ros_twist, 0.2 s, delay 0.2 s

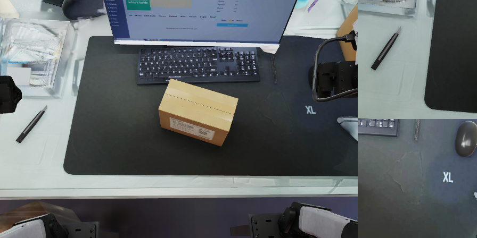R 278 -353 314, 48 -1 -87, 1 -100 1, 94. L 272 352 313, 48 -1 -88, 0 -100 1, 94. Camera -5 -3 813, 39 -3 -92, -5 -100 1

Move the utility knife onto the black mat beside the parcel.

right_twist: {linear: {x: 0.000, y: 0.000, z: 0.000}, angular: {x: 0.00, y: 0.00, z: 0.00}}
right_gripper: {position: 0.094}
left_twist: {linear: {x: 0.041, y: 0.074, z: -0.192}, angular: {x: 0.05, y: 0.18, z: -0.40}}
left_gripper: {position: 0.052}
